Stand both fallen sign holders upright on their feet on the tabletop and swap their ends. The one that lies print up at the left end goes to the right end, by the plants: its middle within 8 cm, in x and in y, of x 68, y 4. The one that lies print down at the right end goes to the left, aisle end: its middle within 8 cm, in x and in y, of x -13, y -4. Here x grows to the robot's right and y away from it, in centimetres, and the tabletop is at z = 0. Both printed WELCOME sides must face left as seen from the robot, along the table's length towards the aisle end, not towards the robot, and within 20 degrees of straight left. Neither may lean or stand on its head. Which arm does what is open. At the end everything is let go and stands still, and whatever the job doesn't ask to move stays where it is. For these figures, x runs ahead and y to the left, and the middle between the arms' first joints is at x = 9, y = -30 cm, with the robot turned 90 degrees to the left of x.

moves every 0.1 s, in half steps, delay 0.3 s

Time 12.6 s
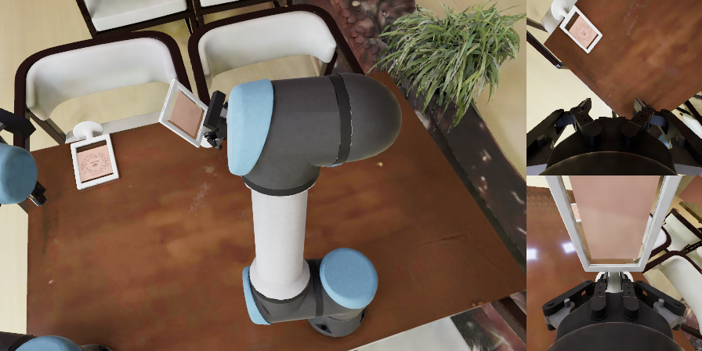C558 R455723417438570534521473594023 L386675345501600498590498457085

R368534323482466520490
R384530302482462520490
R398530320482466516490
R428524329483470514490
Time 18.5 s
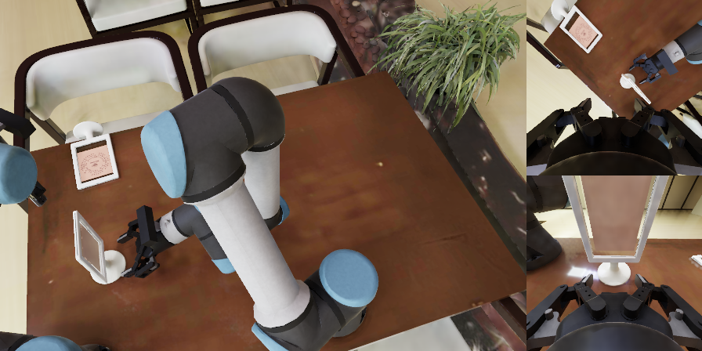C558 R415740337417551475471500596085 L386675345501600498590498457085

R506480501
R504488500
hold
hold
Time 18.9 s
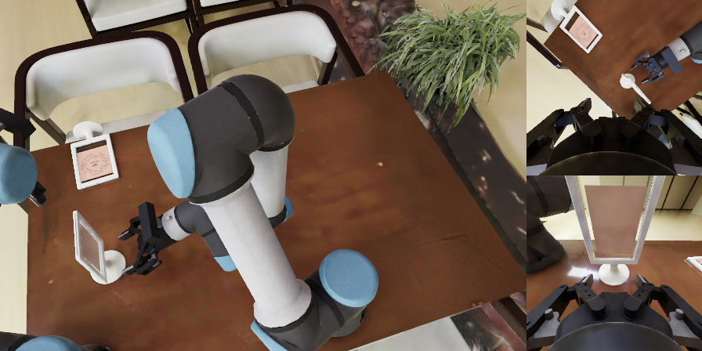C558 R416736337417551475471500596085 L386675345501600498590498457085

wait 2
R499500506502500500500
R494502526510498499500
R483504553520496496500
R474502582533492493500
R470498606543490492500
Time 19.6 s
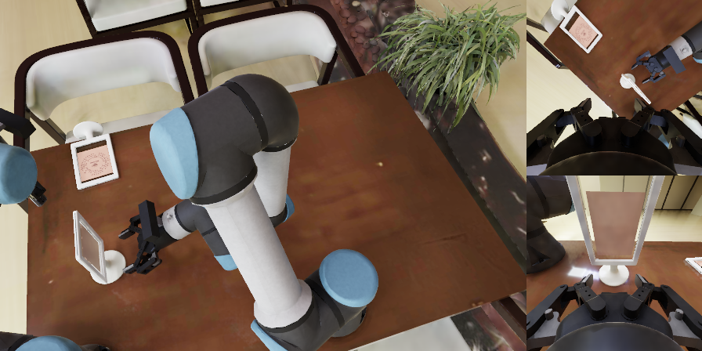C558 R416736340418552476471497596085 L386675345501600498590498457085

R470490626551486491500
R473478638555484487500
R476466644556480483500
R485452643556478481500
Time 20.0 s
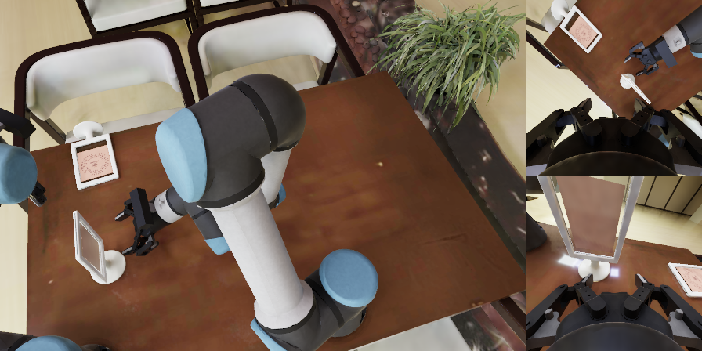C558 R411735358422561486463474589085 L386675345501600498590498457085

R491440638556474479500
R500430627552474477500
R506426613548474476500
R513426596540476478500
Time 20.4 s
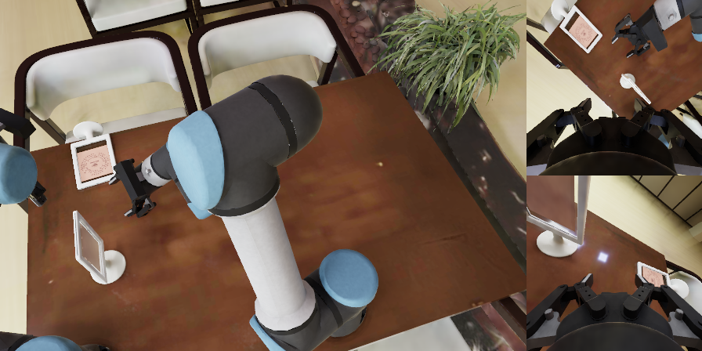C558 R408727383432573498447452570085 L386675345501600498590498457085

R515432576534480481500
R513444555523484486500
R509464535515490491500
R504482516506496497500
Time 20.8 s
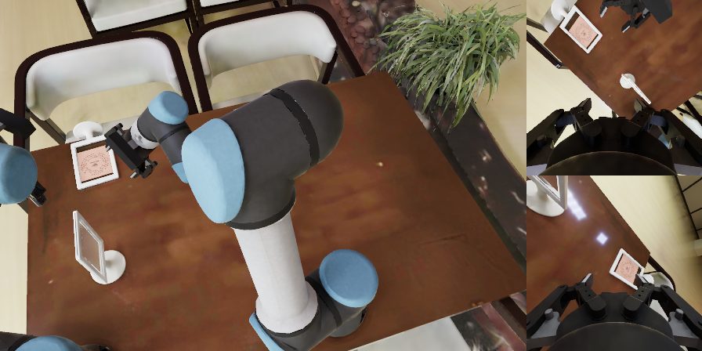C558 R410715399442581508431446548085 L386675345501600498590498457085

R501494506
R500496502
hold
hold
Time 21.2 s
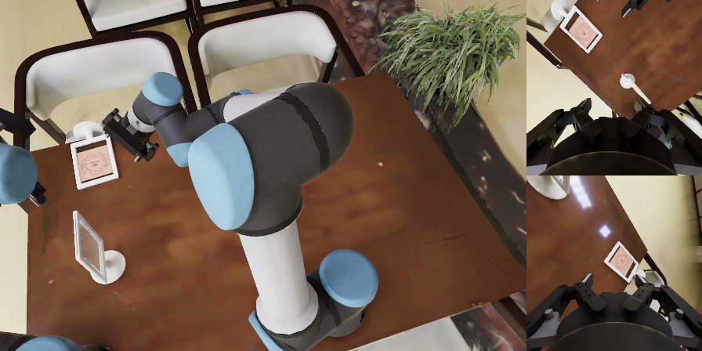C558 R411712402443582510429445544085 L386675345501600498590498457085

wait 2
R493502509504496496500
R477512532513490489500
R452528562526478480500
R426546587539468469500
R406560602548460462500
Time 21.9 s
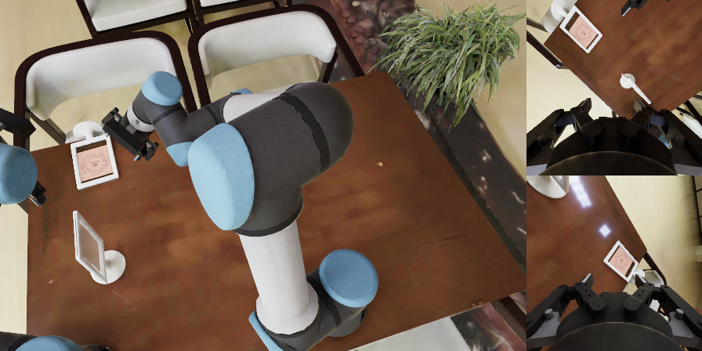C558 R409713406446583512425446538085 L386675345501600498590498457085

R392570604550456454500
R385576596551452451500
R384578582549452448500
R392576564545454450500
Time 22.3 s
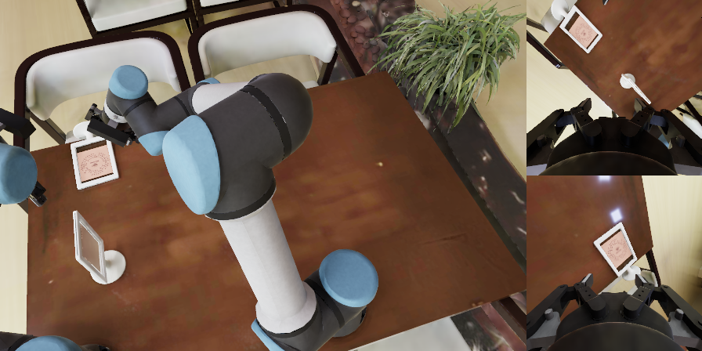C558 R393722424462589526409460504085 L386675345501600498590498457085

R405568547538460455500
R427556529529468465500
R455540514518480478500
R480524502507492489500
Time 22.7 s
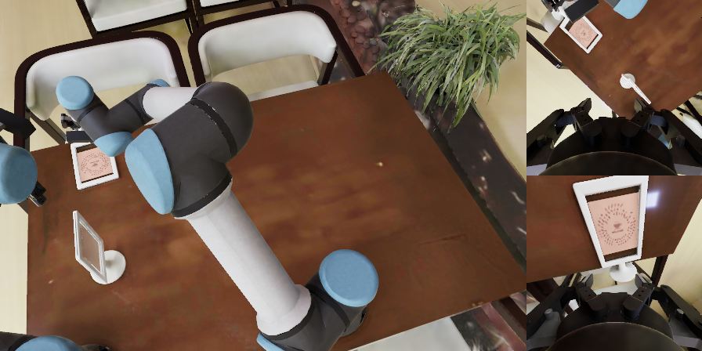C558 R374733436479588543405491471085 L386675345501600498590498457085

R494512497
R498508496
R498508496
R498508496
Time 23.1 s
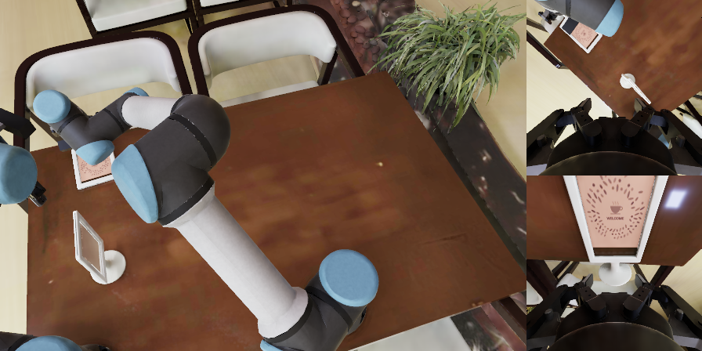C558 R370736438483586547406500466085 L386675345501600498590498457085

R498506496
R498504498
hold
hold
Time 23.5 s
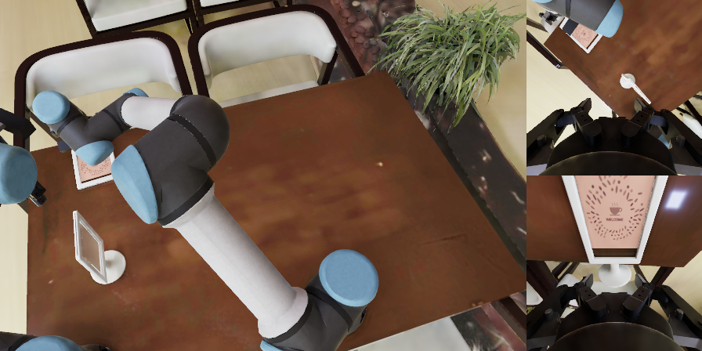C558 R370737438483587547406500465085 L386675345501600498590498457085

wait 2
R497516508
R492546519
R490558525
R494538520
R499510510
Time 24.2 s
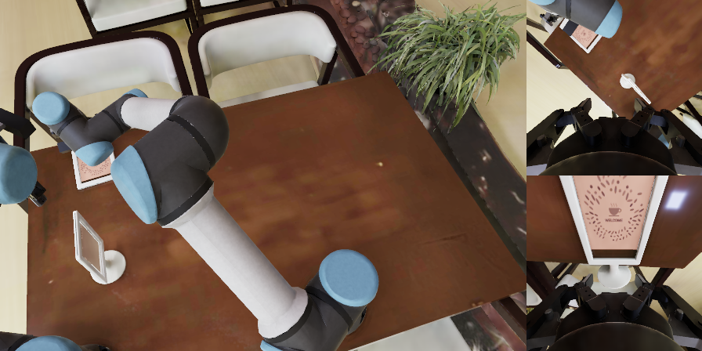C558 R369740438483587547406500465085 L386675345501600498590498457085

R502498504
hold
hold
hold
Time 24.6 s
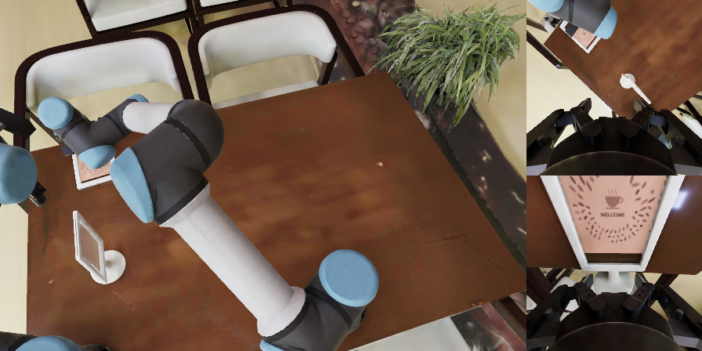C558 R368745441483587547406500465085 L386675345501600498590498457085

hold
R500498500500500502460
R500498500500500502460
R500500500500500500460
R500498500500500500460
R500498500500500500460
R500500498500500500460
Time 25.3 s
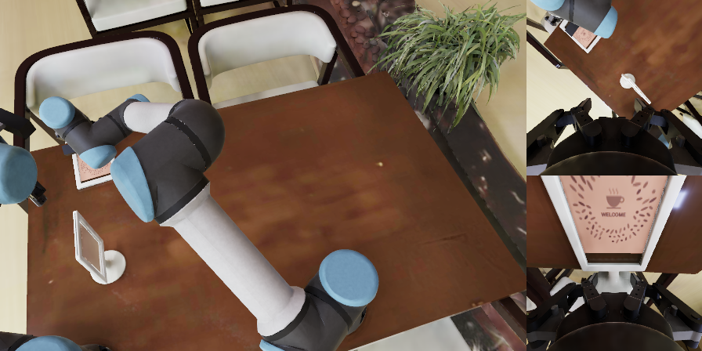C558 R368745441482587547406500465051 L386675345501600498590498457085

R500500498500500500471
R500500498500500500472
R500502498500500500474
R500502498500500500476
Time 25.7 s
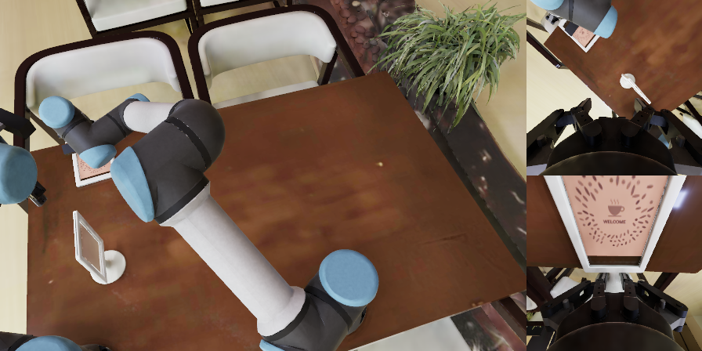C558 R368745441482587547406500465026 L386675345501600498590498457085

R500502498500500500476
R500502498500500500476
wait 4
R500496498
R500490498
R500478500
R498468500
R498474502
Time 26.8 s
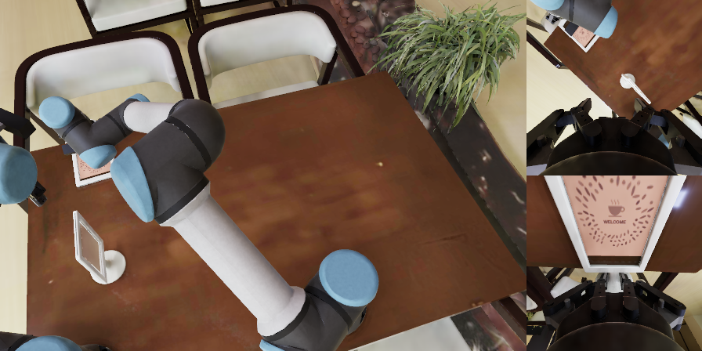C558 R369744441482587547406500465023 L386675345501600498590498457085

R498470502
R498466504
R498460504
R498460504
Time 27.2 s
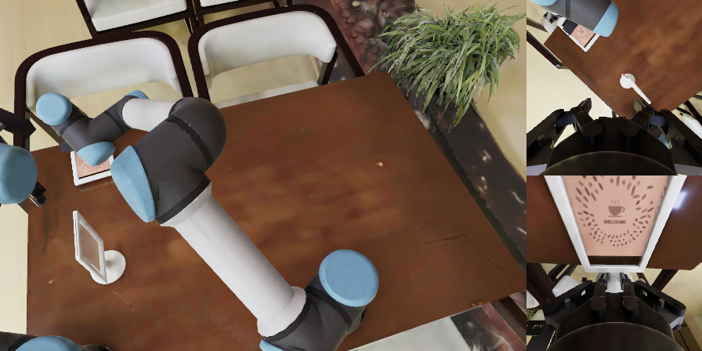C558 R369741440483587546406500465023 L386675345501600498590498457085

R496458504
R495458506
R495468506
R498480504
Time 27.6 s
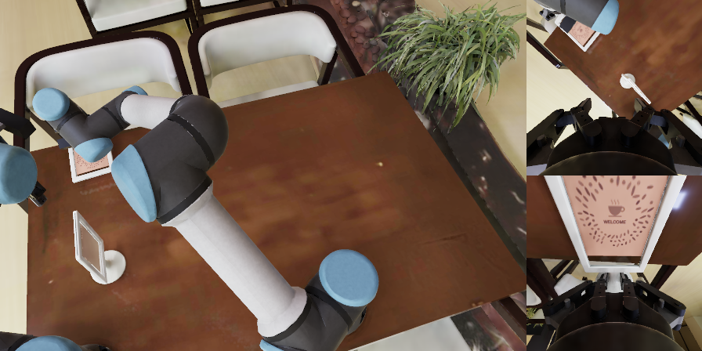C558 R369736440483587546406500465023 L386675345501600498590498457085

R498486504
R498488504
R497488506
R497488506
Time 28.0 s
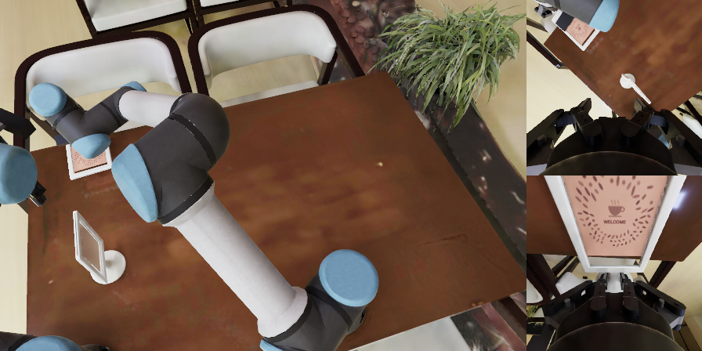C558 R369734440483587546406500465023 L386675345501600498590498457085

R498490504
R498494502
R500496502
hold
hold
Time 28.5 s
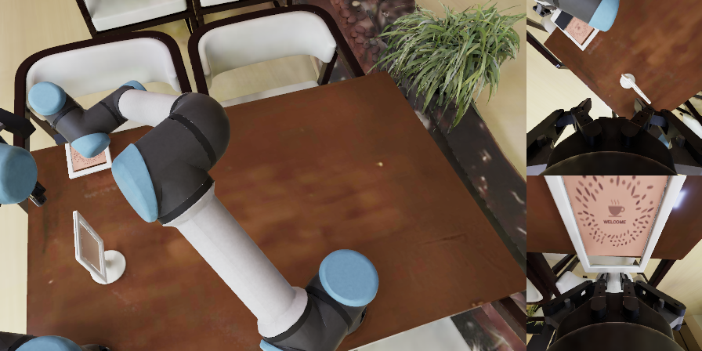C558 R368733441482587547406500465023 L386675345501600498590498457085

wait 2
R506498505
R521494514502498496490
R546486526505494492490
R573478539507490487490
R600470551509488485490
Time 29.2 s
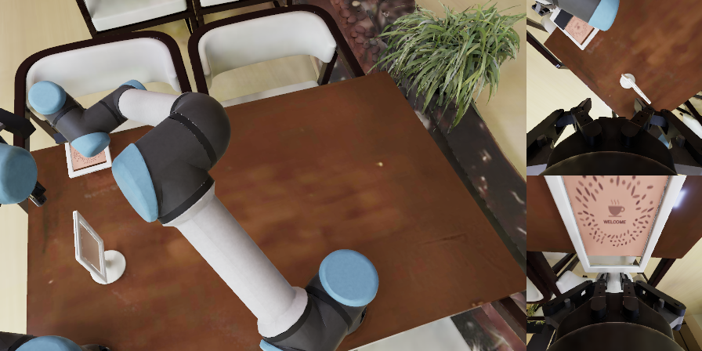C558 R369732441482586547406500465023 L386675345501600498590498457085

R623464558512486481490
R645460562512486477490
R661456559513484471490
R678454555513484469490
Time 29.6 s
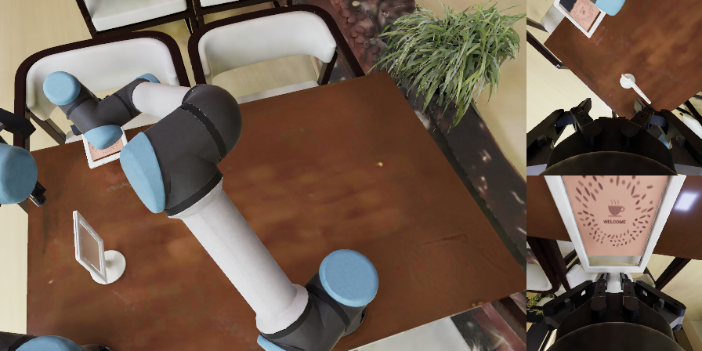C558 R385727450487585551409510459023 L386675345501600498590498457085

R691454544513482467490
R702456533511482465490
R707458521510480461490
R708460507508482461490
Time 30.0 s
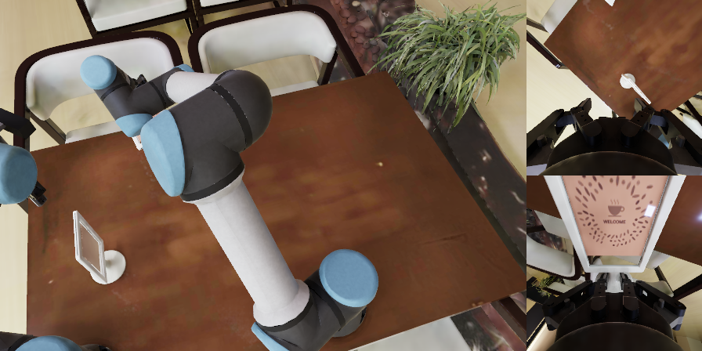C558 R420717460498582558419533451023 L386675345501600498590498457085

R706464493504482460490
R701468481502484460490
R692472470500484460490
R681476459500486460490
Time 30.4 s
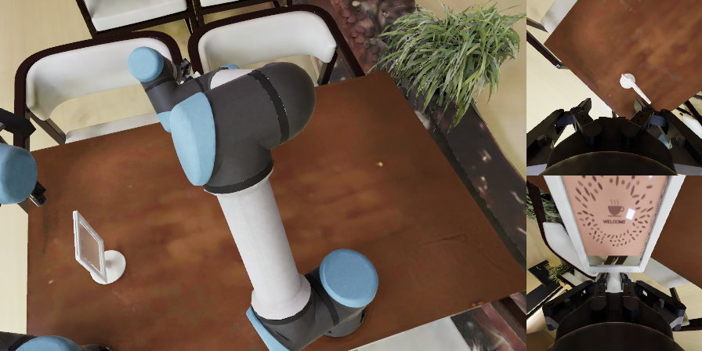C558 R453711462509578561434551445023 L386675345501600498590498457085

R665482451497488464490
R648486447497490466490
R627490448495490469490
R607494450494492473490
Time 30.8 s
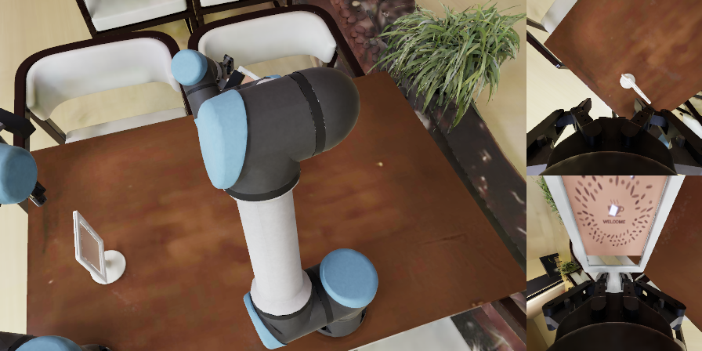C558 R489705454523574563455566439023 L386675345501600498590498457085

R586496456494494479490
R563498466495496486490
R538500477497498490490
R517504490
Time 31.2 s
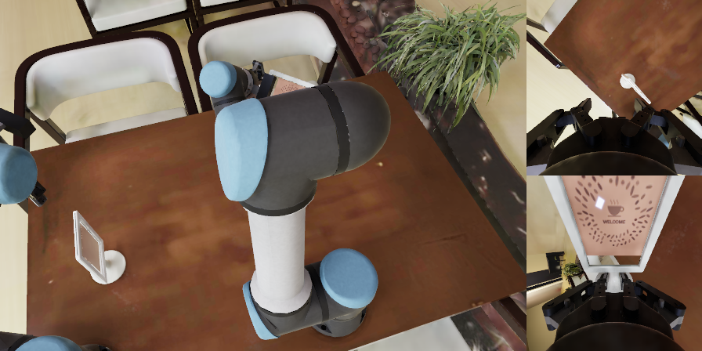C558 R507704446532572562469570435023 L386675345501600498590498457085

R504504496
R500504498
R500506498
R500504498
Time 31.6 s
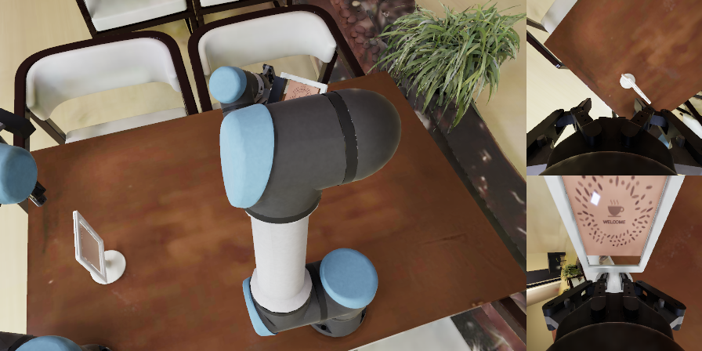C558 R511703444534571562471570435023 L386675345501600498590498457085

R500504498
R500504498
R500504498
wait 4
R504504500
R516510503499498494490
R535520507497496488490
R557530509494494481490
R580538507490494475490
R596544505487492469490
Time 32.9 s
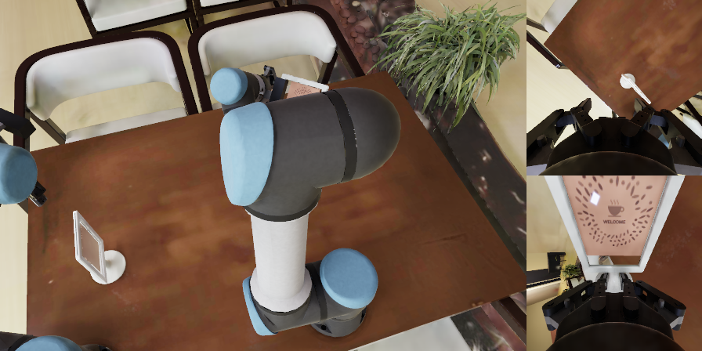C558 R514706445536570561476571433023 L386675345501600498590498457085

R609550498485492464490
R619554491481492462490
R626556482478492460490
R633554472474492459490
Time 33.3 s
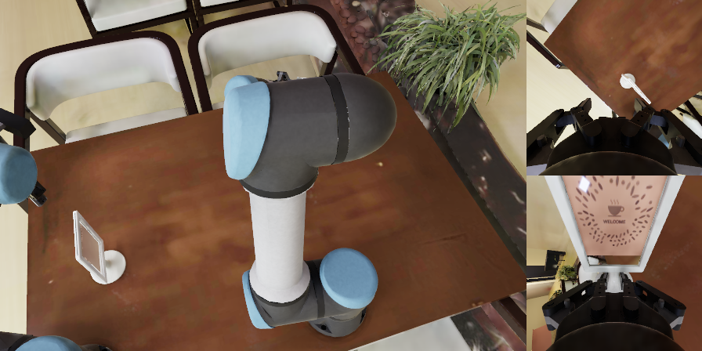C558 R531714445546567558493568427023 L386675345501600498590498457085

R634554462472492459490
R633550452470494459490
R628548442466494461490
R621542433463496462490
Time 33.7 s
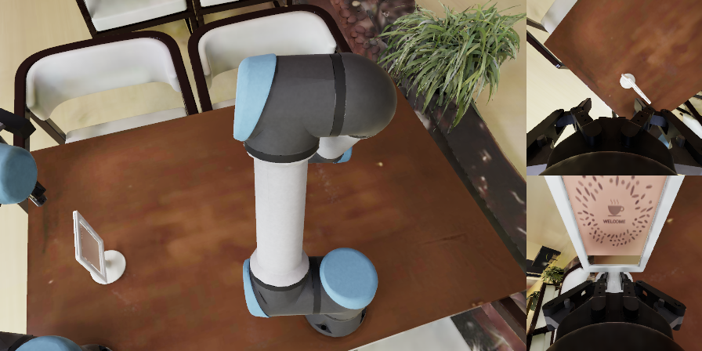C558 R552722441558563552511557419023 L386675345501600498590498457085

R611538428463498466490
R601532427463498468490
R589526426464498473490
R577522431466498477490
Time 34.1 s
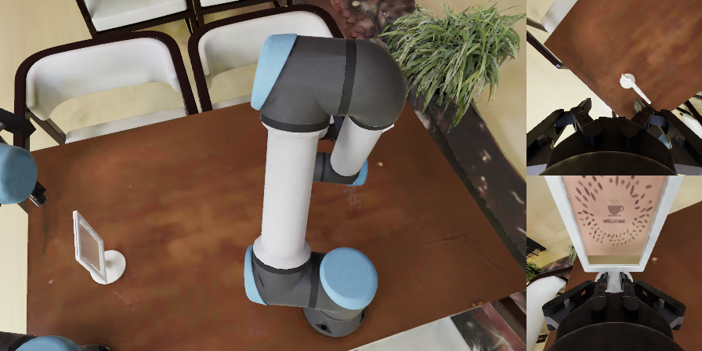C558 R573730430571557540525534409023 L386675345501600498590498457085

R562518438472500481490
R549514446475500486490
R536508459483502488490
R523504474489500493490
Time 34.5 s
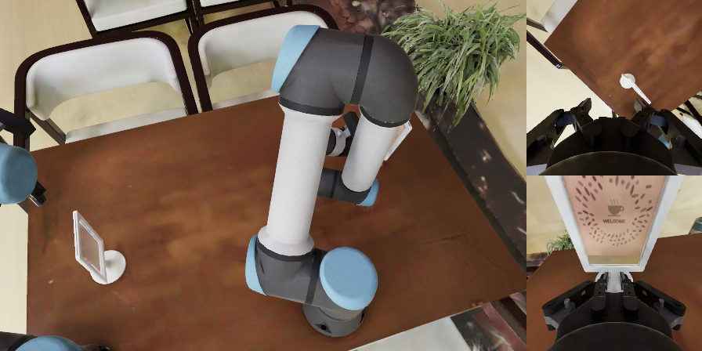C558 R587734417580553530529510405023 L386675345501600498590498457085

R511502489
R504502496
hold
hold
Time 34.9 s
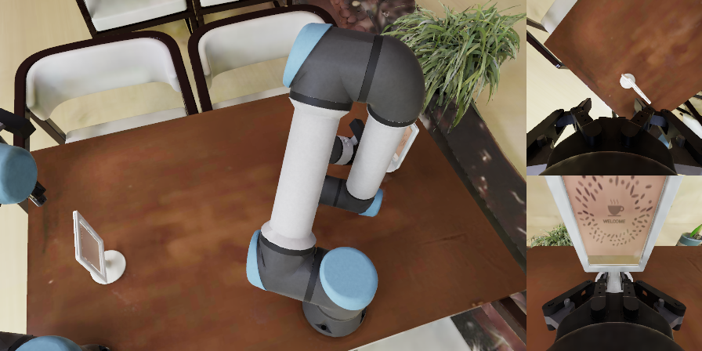C558 R592735412582551525529500404023 L386675345501600498590498457085

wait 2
R502504500
R500506500
R500510500
R500506502
R500506502
R500506502
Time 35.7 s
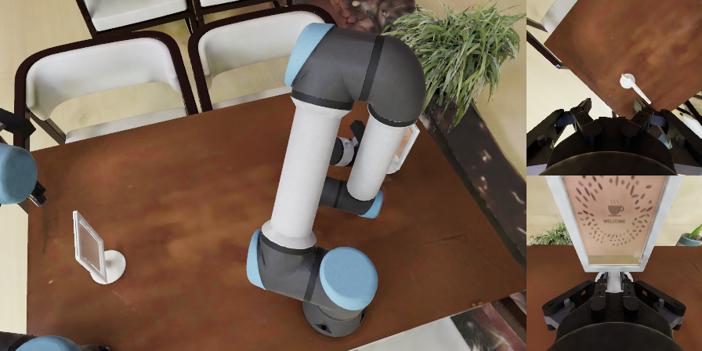C558 R592737411582551525529500404023 L386675345501600498590498457085

R500506502
R500506502
R500504502
R500504502
